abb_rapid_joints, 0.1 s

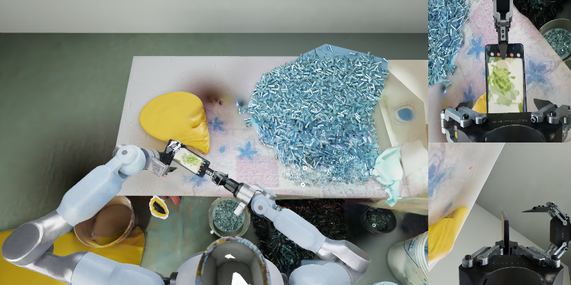R joints -39 50 -25 107 -87 2 7, 463 99 175, 54 84 -1, -48 31 82, 8. L joints -35 -17 66 -113 -8 2 51, 493 183 212, 39 -45 -81, -69 44 -57, 102. Camera 32 25 1272, 45 2 -89, 2 -100 -1
T_ROB_R: MoveAbsJ [-39.4,50.2,-24.7,107.3,-86.9,1.8,6.9], vmax, fine, tool0;
T_ROB_R: g_MoveTo 8.1;
T_ROB_L: MoveAbsJ [-34.6,-17.1,65.7,-112.6,-7.9,1.5,51.0], vmax, fine, tool0;
T_ROB_L: g_MoveTo 102.1;

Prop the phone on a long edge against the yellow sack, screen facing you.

T_ROB_R: MoveAbsJ [-39.4,50.3,-24.6,107.1,-86.9,1.6,7.5], vmax, fine, tool0;
T_ROB_R: g_MoveTo 0.0;
T_ROB_L: g_MoveTo 103.1;
